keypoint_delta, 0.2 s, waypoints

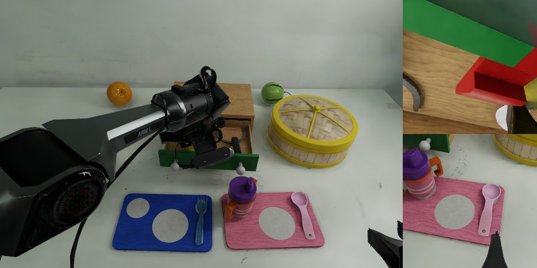R 270 349 176, -20 57 80, 97 2 24, 44. L -26 436 455, -17 87 46, -93 1 -37, 17. Camera 520, 1 67 74, 100 -1 0

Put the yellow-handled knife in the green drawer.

R500500500496500499504500501 L499504500515498510485499498
